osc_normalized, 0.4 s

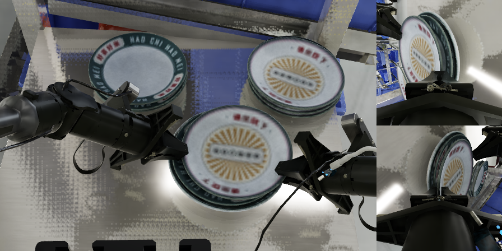R 269 -205 71, 41 63 -66, 35 56 75, 7. L 311 -26 68, 11 -76 -64, -12 63 -77, 0. Camera -126 -13 762, 57 -4 -82, -1 -100 4

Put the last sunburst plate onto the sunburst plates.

[-0.011, -0.026, 0.121, 0.032, -0.020, 0.013, 1.00, 0.000, 0.000, 0.000, 0.000, 0.000, 0.000, 1.00]
